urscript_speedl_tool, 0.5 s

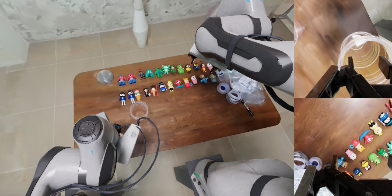R 247 568 395, -1 100 -1, -83 0 55, 87. L -140 691 77, 0 100 2, -30 1 -95, 49. Camera 852, 0 92 39, 100 0 0

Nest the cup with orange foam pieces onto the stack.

speedl(in_tool([0.000, 0.000, 0.000, 0.00, 0.00, 0.00]), a=5) # right
rq_move(0) # right
speedl(in_tool([0.000, 0.001, 0.071, 0.00, 0.00, 0.00]), a=5) # left
rq_move(110) # left
